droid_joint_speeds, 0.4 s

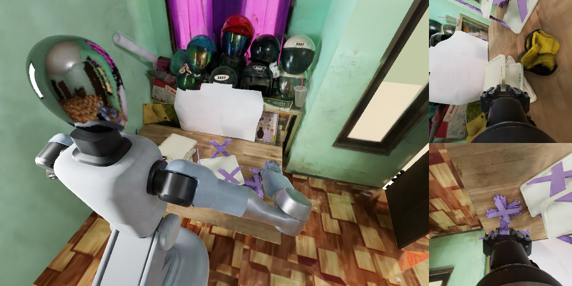R joints -32 21 -25 79 -89 24 -8, 538 -489 179, 58 3 -81, 11 99 11, 31. L joints 40 -43 29 -73 30 3 -10, 567 240 118, 82 -33 -47, -47 7 -88, 17. Camera -278 -390 1134, 72 21 -66, 28 -96 0

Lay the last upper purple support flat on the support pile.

[-0.03, 0.44, -0.23, -0.47, -0.51, -0.31, 0.13, 1.00, 0.07, -0.17, -0.10, 0.21, 0.11, -0.03, -0.03, 1.00]
